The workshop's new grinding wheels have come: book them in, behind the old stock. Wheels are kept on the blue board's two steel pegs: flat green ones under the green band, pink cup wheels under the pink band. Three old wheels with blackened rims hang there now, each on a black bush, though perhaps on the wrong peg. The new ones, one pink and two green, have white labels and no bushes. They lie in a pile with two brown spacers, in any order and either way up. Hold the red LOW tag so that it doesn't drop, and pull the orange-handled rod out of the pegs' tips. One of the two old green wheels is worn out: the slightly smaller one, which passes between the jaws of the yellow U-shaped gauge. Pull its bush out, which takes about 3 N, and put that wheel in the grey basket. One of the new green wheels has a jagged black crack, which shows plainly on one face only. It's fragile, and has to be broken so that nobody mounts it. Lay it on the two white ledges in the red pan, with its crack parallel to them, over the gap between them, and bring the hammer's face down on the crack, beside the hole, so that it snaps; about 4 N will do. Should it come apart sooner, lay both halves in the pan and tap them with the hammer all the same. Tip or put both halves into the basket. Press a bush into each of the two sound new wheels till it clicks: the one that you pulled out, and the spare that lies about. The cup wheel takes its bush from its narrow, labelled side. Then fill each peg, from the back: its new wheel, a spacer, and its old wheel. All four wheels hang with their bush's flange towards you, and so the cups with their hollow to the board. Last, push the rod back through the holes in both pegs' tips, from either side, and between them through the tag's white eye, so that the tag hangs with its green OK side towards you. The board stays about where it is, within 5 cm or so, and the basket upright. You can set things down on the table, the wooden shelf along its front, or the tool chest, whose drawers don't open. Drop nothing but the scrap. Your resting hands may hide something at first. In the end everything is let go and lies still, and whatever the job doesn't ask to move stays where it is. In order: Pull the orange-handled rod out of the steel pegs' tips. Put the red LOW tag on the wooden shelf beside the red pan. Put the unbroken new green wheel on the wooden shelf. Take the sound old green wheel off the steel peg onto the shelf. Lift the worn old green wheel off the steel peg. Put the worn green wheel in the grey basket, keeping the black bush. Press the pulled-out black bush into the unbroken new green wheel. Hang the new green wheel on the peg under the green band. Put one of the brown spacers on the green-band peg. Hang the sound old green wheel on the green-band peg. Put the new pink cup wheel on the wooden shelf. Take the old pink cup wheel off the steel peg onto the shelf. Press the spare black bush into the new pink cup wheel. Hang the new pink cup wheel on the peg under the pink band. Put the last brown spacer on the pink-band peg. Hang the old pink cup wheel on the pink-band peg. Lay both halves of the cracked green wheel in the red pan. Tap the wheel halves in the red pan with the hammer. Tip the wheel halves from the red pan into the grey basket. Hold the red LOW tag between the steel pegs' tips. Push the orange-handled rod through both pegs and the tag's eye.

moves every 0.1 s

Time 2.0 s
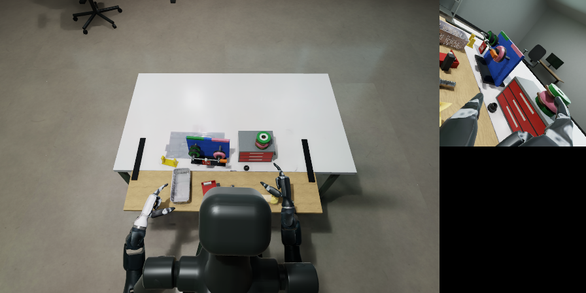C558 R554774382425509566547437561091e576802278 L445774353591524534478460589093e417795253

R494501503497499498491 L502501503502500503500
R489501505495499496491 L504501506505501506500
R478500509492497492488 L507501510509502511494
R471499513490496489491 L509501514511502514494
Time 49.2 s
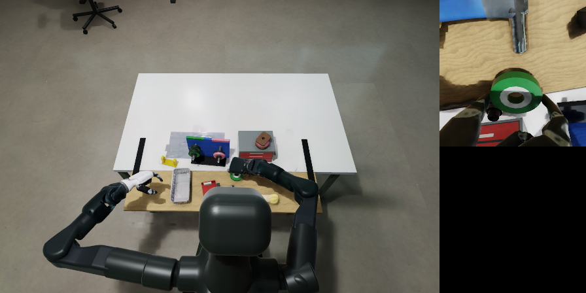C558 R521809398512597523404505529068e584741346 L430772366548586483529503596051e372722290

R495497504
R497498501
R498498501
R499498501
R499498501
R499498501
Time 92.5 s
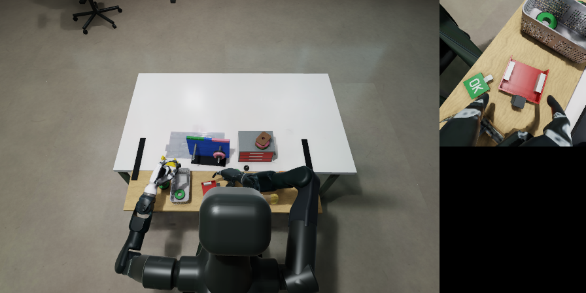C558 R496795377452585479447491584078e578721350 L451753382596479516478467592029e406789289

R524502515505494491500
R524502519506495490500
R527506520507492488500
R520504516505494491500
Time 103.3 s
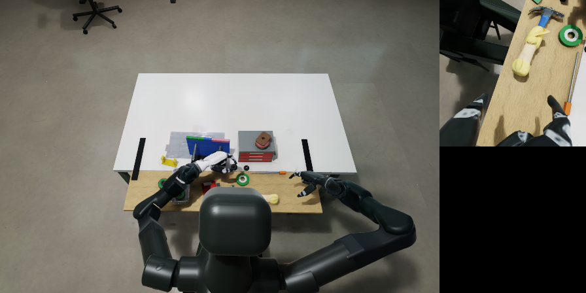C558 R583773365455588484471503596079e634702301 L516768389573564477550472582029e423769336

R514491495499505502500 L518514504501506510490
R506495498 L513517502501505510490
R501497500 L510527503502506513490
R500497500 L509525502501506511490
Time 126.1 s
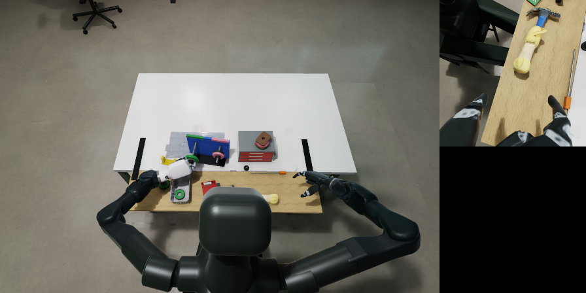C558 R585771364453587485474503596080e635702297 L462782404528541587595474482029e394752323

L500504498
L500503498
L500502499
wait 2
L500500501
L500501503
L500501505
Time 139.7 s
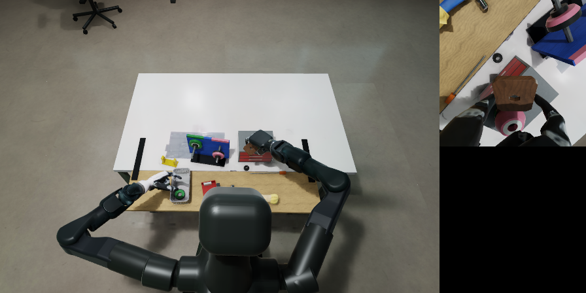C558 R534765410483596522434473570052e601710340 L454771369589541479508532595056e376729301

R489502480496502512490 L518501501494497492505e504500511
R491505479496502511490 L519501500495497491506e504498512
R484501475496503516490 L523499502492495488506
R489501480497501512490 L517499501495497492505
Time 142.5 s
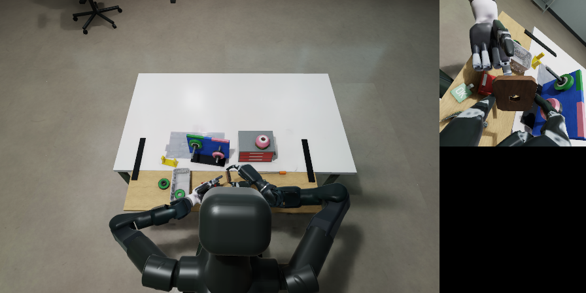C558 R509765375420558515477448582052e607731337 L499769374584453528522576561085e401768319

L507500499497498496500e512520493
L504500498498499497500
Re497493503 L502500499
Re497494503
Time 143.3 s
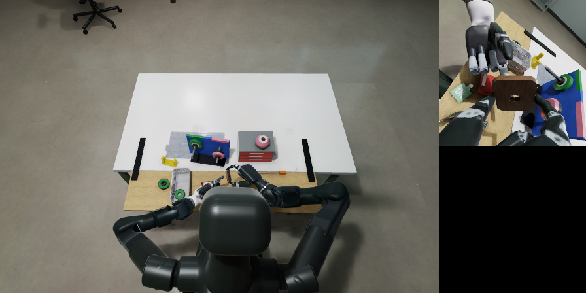C558 R509765375420558515477447582052e606729337 L500769374582452531523577560085e404772318

hold
hold
hold
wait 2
L503499500
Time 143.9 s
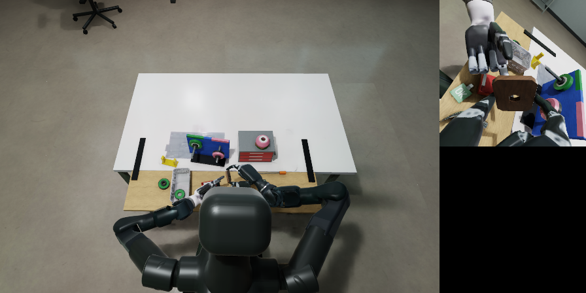C558 R509765375420558515477448582052e606729337 L500770374582452531523577560085e404772318

L505498500
L509495502501499500500
L511493503e514510504
L511492502e513510502
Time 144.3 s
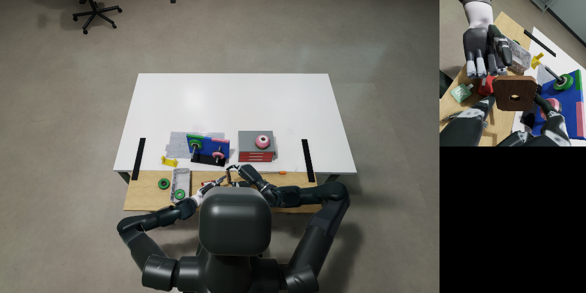C558 R509765375420558515477448582052e606729337 L503769375582452531522577560085e407774319

L508492502
L507496502
L507496503
L507495503
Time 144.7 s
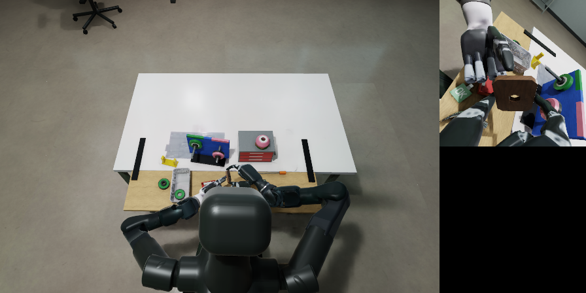C558 R509765375420558515477448582052e606729337 L506768375582451531523577560085e410776320

L506494503e508504503
L505495503e508505502
L503496503501499500460
L501499502501499500460
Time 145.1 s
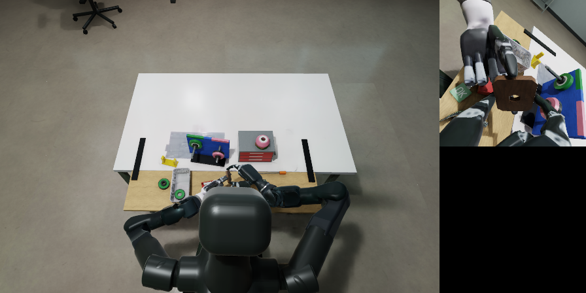C558 R509765375420558515478448582052e606729337 L508765375582451531523576561072e413777321

L499500502500499500460
L499500501500500500460
L499500501500500500460
hold
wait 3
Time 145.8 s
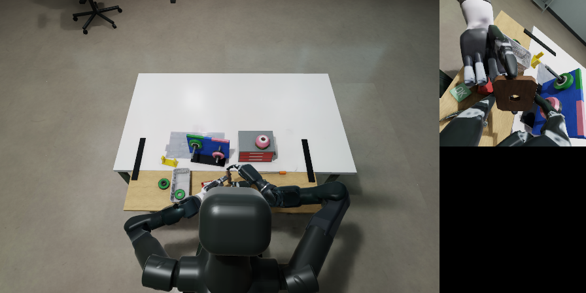C558 R509765376420558515478448582052e606729337 L508765375582451531523576561072e413777321

R500500500500500500524
R500500500500500500524
R500500500500500500516
R500500500500500500506
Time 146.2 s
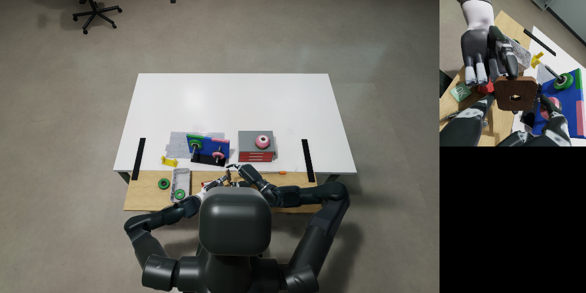C558 R509765376420558515478448582063e606729337 L508766376582451531523576561072e413777321

hold
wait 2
R507496499
R514490498
R518487497
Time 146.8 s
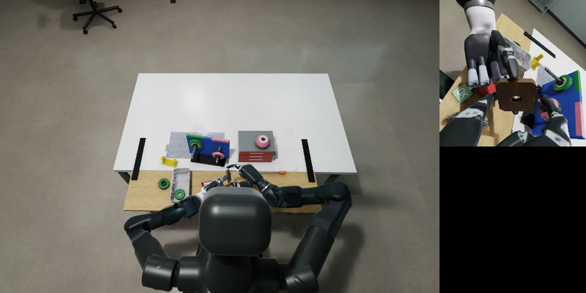C558 R510763374419557515477447582064e608727336 L508766376582451531523576561072e413777321

R522487499
R515492500
R508497501
R503500500
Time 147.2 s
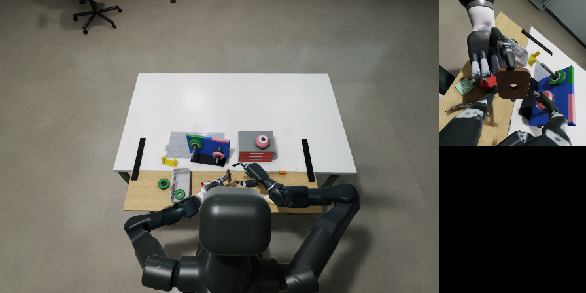C558 R516760375420558516478447582064e612724333 L508766376582451531523576561072e413777321

hold
hold
hold
hold
R509501499498500498500 L499501501503499502490
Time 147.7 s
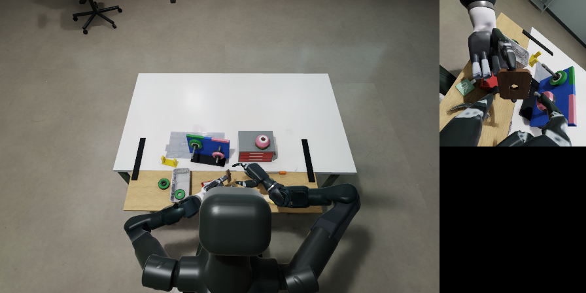C558 R515760374420558515477448582064e613724333 L508766376582451531522576561072e413777321

R518502498496501496500 L498501501505498504490
R531503499495502494500 L496502502507498506490
R539504499495503493500 L495503502509498507490
R540503500495503494500 L495503502508498506490
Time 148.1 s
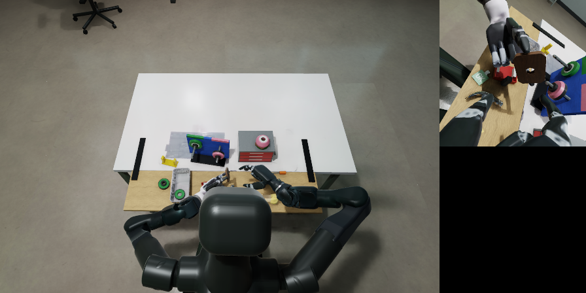C558 R525762371424565510474456586064e619719327 L507765377584453528516569570072e413777321

R541503500494503494500 L494504503508497507490
R542503500494503493500 L493504503510497508490
R541502501495504493500 L494505503509497508490
R541502502495504493500 L493506503509497508490
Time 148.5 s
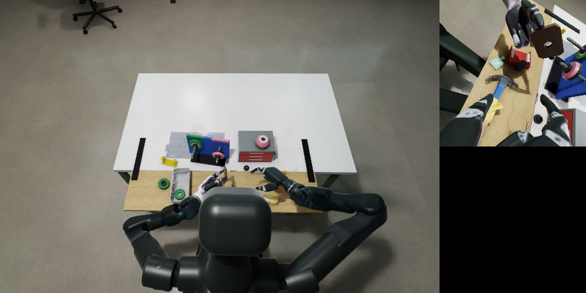C558 R537764369430571504472466590064e625713320 L505765378586456525507561579072e412777320

R541502501495503493500 L493505502510497509490
R540502501495503494500 L493506503509496508490
R540502501495504494500 L494505503509497508490
R542503500495504493500 L493506503509497508490
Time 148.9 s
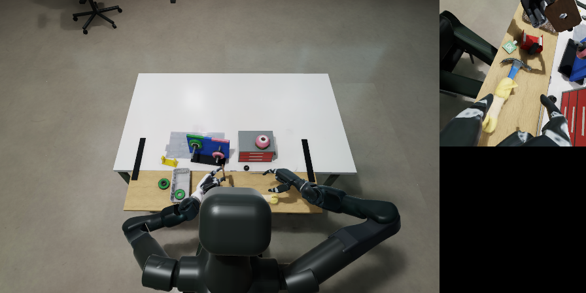C558 R552767367437578498470478593064e630708310 L502766380590463523497546588072e411777319

R540502500495503493500 L493505503509497508490
R540502500495503493500 L493505503509497508490
R540502500495503493500e510496479 L493505503510497509490e499504494
R539502500495503494500e509498480 L493505503509497509490e499505494
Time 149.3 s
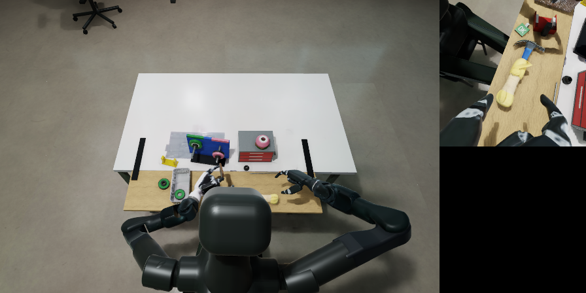C558 R566768366444582492470489595064e634705303 L500767381593470522488532594072e410777318

R540504500495504494500 L493506503508497509490
R542507498494504493500 L493504504509497509490
R539506498495503493500 L494504504508497508490
R533504499496502494500 L493505504510497510490
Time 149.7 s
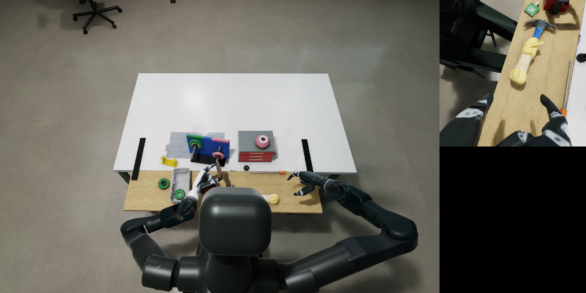C558 R580771364451586486472500596064e635704298 L498767382595477522482517597072e409777317

R528502499496502495500 L492504504513496513490
R517501501498502497500 L490505505513496514490
R508500502 L490505505513496514490
R502500501 L490505506514496514490e498502495
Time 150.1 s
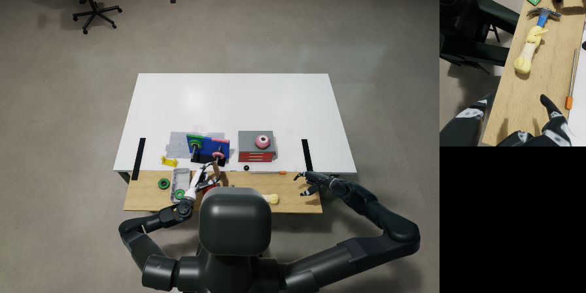C558 R585771364453587484474504597064e636703296 L495769384597490523476492597072e408776317

L490504506514496513490e499503495
L490505506513495513490
L491506505512496514490
L491505505512497514490
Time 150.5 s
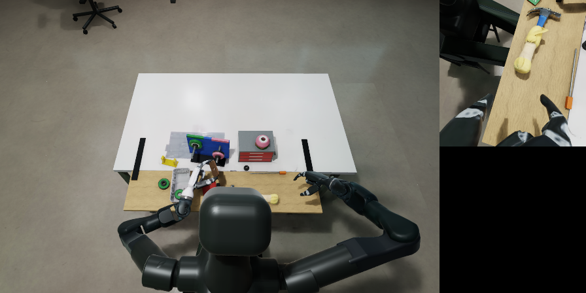C558 R585771364453587484474504597064e636703296 L492770385596502528474469591072e407776316

L490505506513497515490
L491503506513497515490
L491502506513497515490e496497499
L491501506513498515490e497498498
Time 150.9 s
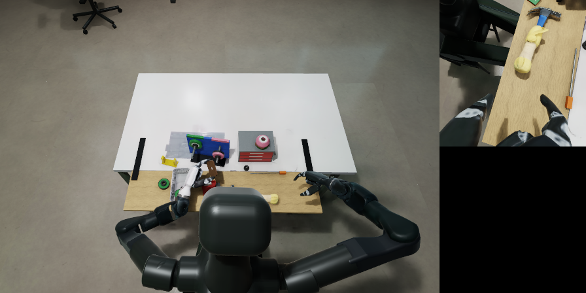C558 R586771364453587484474504597064e636703296 L489771387593516532481446582072e405774317

L490503507512497514490
L489504506512497514490
L490504506513497515490
L490502506513497515490
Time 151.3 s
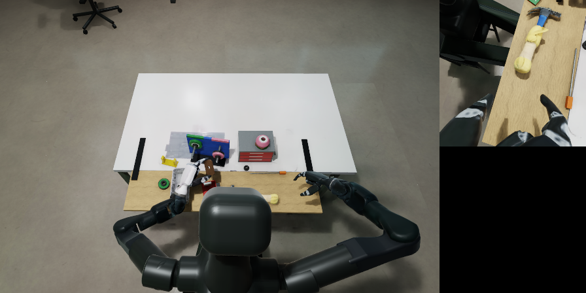C558 R586771364453587484474504597064e636703296 L486772389588527540490429569072e403772317

L491501506513497515490
L491501506513498515490
Re502504498 L491502507513498515490e497497500
Re502505498 L490502507513499516490e496497499
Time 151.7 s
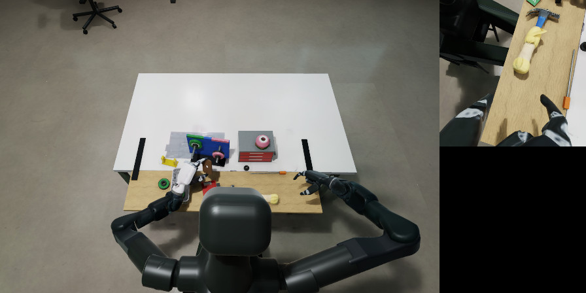C558 R585770365453587485473502596064e636703296 L483773391580536548506416553072e402769318

R501501499 L490501506512499515490
R502504497 L490502506512499515490
L490502506512499516490
L491500506512499516490
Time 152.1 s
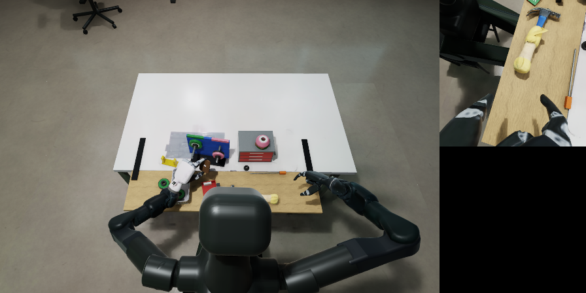C558 R585771364453587485474503597064e636704296 L480774393572543555524411538072e400767319

L490500506512500516490
L491499507513500516490e496493501
L490500507513499516490e497495501
L490500506512499514490
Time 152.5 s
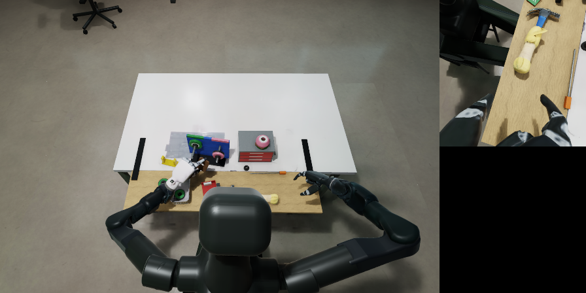C558 R585770364453587485474503596064e636704296 L477775394562546563543412521072e398763320

L490501506512499515490
L490500507512499516490
L491499507512499516490
L491499506511499517490
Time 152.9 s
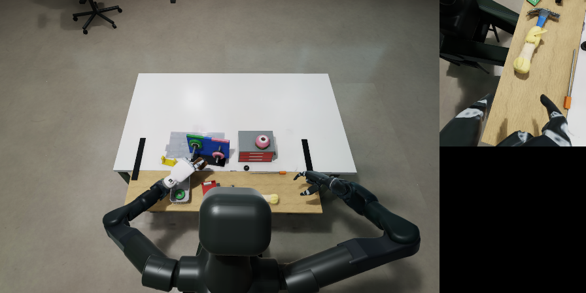C558 R585770364453587485474503596064e636704296 L474776396552547572561421507072e396759321

L491499506510498517490
L490499506510498518490e494491498
L491498505510499518490e494493497
L491498505510498516490
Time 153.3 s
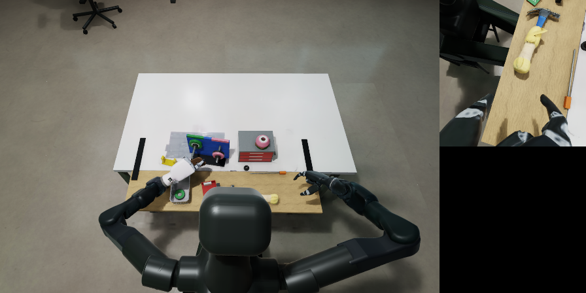C558 R585770364453587485474503596064e636704296 L470777399538547580579439498072e394755321

L491499505510498516490
L492499505510498517490
L492498505510498517490
L492498505510498517490
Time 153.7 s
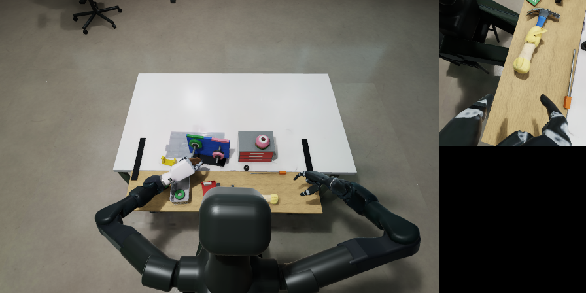C558 R585770364453587485474503596064e636704296 L467778401525542587591460493072e392751321

L492498505509498517490e497497497
L494500505507499512490e499503497
L495501506504499505490
L495506505502499504490
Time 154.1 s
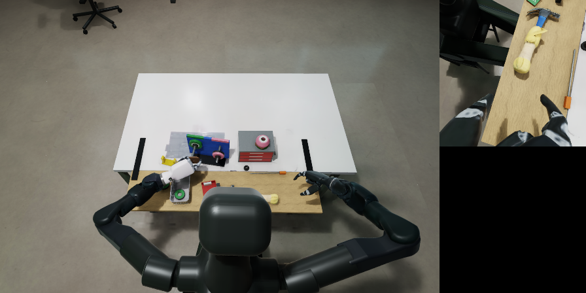C558 R585770364453587485474503596064e636704296 L464778403518537591596475491072e392750321

L496506504502499504490
L497504504
L498505504
L499505504e504510499
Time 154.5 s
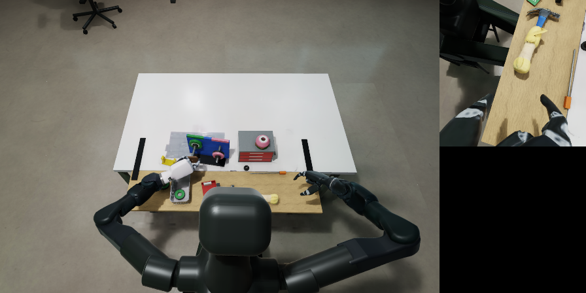C558 R585770364453587485474503596064e636704296 L463780405516536592597478492072e392751321

L500503502e503509498
hold
hold
hold
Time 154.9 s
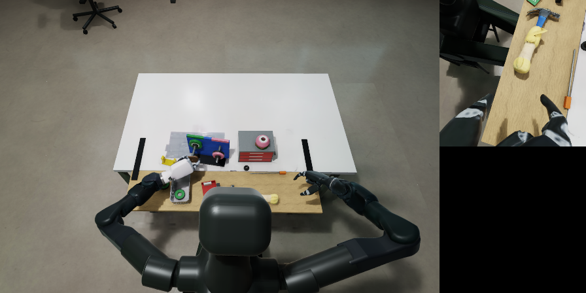C558 R585770364453587485474503596064e636704296 L463780405516536592597478492072e393753321

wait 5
L500502502
L499504504
L498507506
L498508507
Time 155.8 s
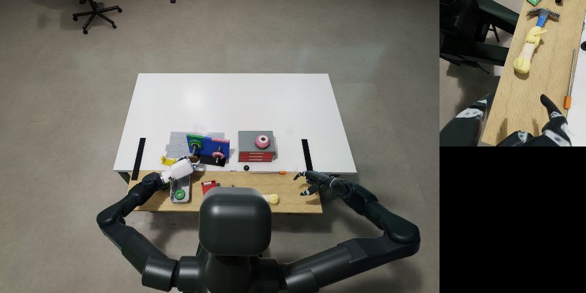C558 R585770364453587485474503596064e636704296 L462782406516536592597478492072e394754322

L499506505
L500504505
L500503505
L499502504
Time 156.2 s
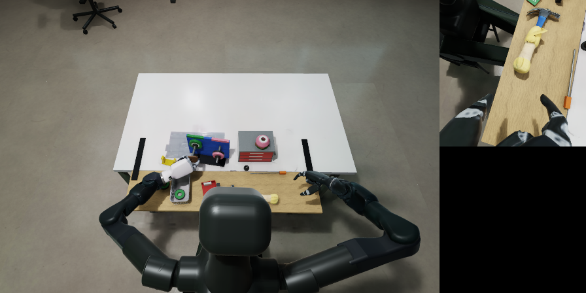C558 R585770364453587485474503596064e636704296 L462785408516536592597478492072e395755323

L500500504e504506501
L501498505500501500490e504506501
L502498506
L501500505
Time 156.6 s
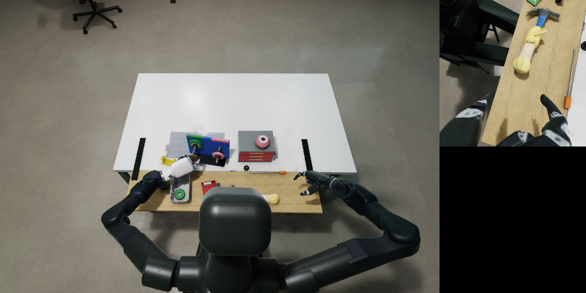C558 R585770364453587485474503596064e636704296 L462784410517536592597478491072e397757323

L501500503
hold
hold
hold
L501499506
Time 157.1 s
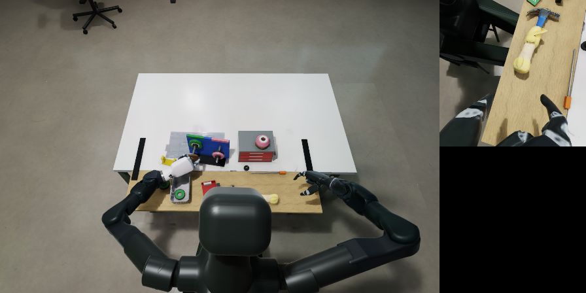C558 R585770364453587485474503596064e636704296 L462784410517536592597477491072e398757324

L502500511
L503500519
L504500522
L503500517
